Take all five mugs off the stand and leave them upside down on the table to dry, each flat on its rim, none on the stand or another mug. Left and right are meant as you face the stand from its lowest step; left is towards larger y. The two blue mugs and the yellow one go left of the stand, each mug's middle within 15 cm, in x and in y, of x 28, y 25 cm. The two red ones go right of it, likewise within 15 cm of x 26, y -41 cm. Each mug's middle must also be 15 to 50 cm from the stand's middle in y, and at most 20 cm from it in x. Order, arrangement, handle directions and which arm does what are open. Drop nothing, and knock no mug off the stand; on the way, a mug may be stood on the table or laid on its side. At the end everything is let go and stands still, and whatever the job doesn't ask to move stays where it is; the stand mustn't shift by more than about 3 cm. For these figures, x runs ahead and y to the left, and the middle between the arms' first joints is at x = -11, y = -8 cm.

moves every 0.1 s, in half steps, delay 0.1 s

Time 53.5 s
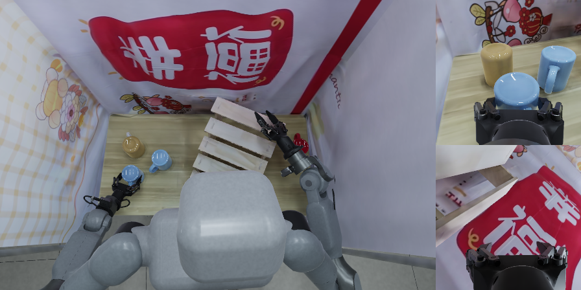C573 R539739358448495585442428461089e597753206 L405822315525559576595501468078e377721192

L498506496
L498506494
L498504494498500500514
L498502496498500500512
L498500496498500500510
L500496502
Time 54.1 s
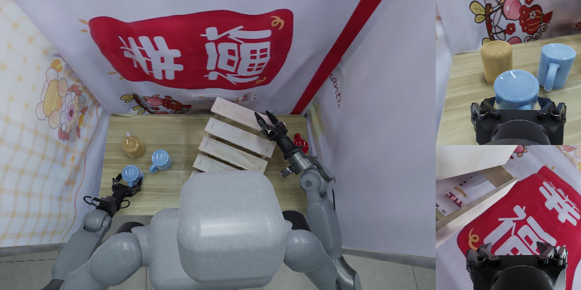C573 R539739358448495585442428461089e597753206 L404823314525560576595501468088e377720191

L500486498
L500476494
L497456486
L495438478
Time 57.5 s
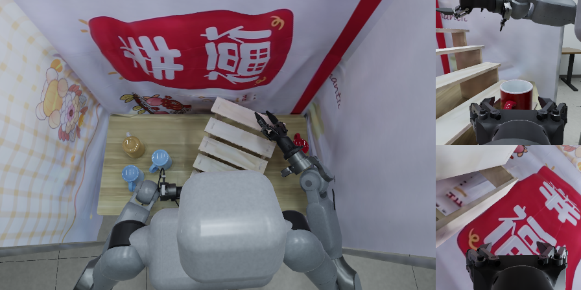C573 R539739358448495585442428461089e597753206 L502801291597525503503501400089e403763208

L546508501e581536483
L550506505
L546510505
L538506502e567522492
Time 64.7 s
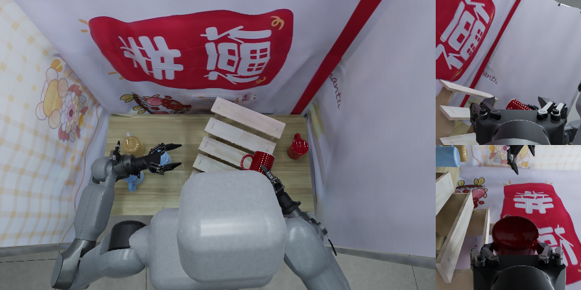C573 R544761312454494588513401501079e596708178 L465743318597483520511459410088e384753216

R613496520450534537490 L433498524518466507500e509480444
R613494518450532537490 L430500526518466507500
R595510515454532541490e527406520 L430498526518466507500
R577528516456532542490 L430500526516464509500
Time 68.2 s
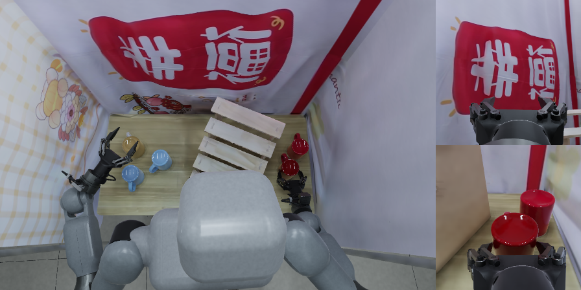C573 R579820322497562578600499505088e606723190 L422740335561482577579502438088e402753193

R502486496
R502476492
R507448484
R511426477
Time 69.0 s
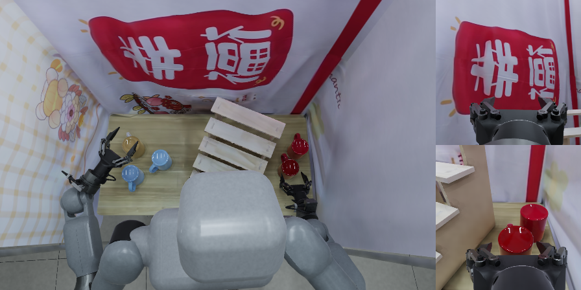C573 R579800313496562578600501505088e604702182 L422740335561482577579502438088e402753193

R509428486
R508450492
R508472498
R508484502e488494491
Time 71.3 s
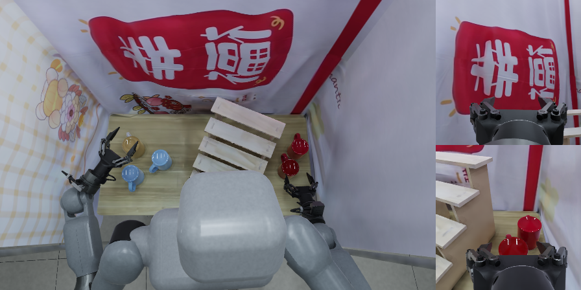C573 R580790311497562578600499505088e599691178 L422740335561482577579502438088e402753193

hold
hold
hold
hold
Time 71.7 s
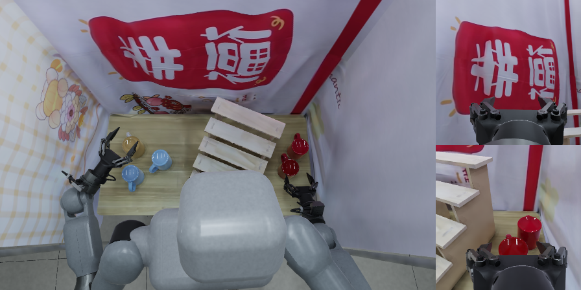C573 R580790311497562578600499505088e599691178 L422740335561483577579502438088e402753193

done
